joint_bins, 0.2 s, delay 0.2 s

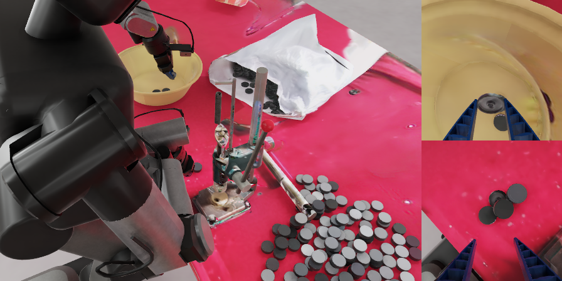R joints -26 -16 65 -111 168 -80 119, 214 90 61, 22 34 -91, 74 -66 -7, 50. L joints -29 81 -52 -75 -101 -37 -76, 385 548 94, 35 13 -93, -31 -92 -25, 33. Camera 5 -554 863, 32 63 -70, 89 -45 0

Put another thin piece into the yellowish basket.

123 132 129 135 130 128 149 129 127 119 129 143 133 131 140 62
